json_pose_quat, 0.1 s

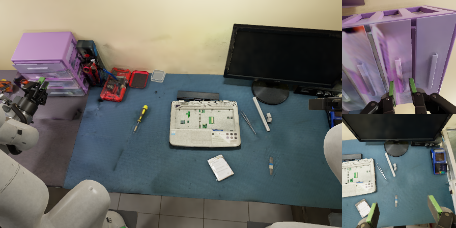R 349 -361 412, 50 -1 -87, 3 -100 2, 88. L 568 680 168, 98 -22 1, -1 1 100, 29. Camera -3 -5 983, 47 10 -88, 9 -99 -7
{"right": {"position": [0.349, -0.361, 0.412], "rotation": [0.008, 0.966, 0.017, 0.256], "gripper": 0.088}, "left": {"position": [0.568, 0.680, 0.168], "rotation": [0.555, 0.549, 0.442, 0.442], "gripper": 0.029}}

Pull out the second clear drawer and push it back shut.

{"left": {"position": [0.578, 0.679, 0.166], "rotation": [0.553, 0.551, 0.443, 0.440]}}
